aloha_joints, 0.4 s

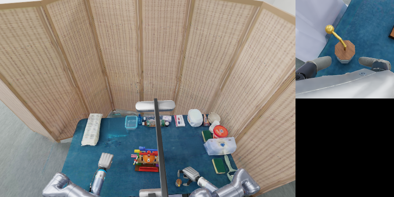R joints 21 -70 -12 -97 -99 60 4, 218 -233 61, -29 60 -75, 90 44 1, 50, tips -14 92 127, -23 138 135, -28 81 85, -45 83 78, -63 85 72. L joints -31 -68 9 -128 59 91 60, 333 277 154, 23 -12 -97, 95 -19 25, 13, tips -6 95 114, 14 114 144, 16 84 79, 34 90 74, 51 88 66. Camera -97 30 1247, 69 -3 -72, -4 -100 0
[-0.537, -1.193, 0.159, -2.237, 1.034, 1.594, 1.048, 0.13, -0.006, 0.095, 0.114, 0.014, 0.114, 0.144, 0.016, 0.084, 0.079, 0.034, 0.090, 0.074, 0.051, 0.088, 0.066, 0.367, -1.218, -0.208, -1.688, -1.722, 1.055, 0.074, 0.48, -0.014, 0.092, 0.127, -0.023, 0.138, 0.135, -0.028, 0.081, 0.085, -0.045, 0.083, 0.078, -0.063, 0.085, 0.072]

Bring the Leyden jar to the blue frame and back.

[-0.604, -1.217, 0.121, -2.118, 0.801, 1.530, 1.116, 0.00, -0.006, 0.095, 0.114, 0.014, 0.113, 0.144, 0.016, 0.084, 0.079, 0.034, 0.090, 0.074, 0.051, 0.088, 0.066, 0.367, -1.218, -0.208, -1.688, -1.722, 1.055, 0.074, 0.54, -0.014, 0.092, 0.127, -0.023, 0.138, 0.135, -0.028, 0.081, 0.085, -0.045, 0.083, 0.078, -0.063, 0.085, 0.073]
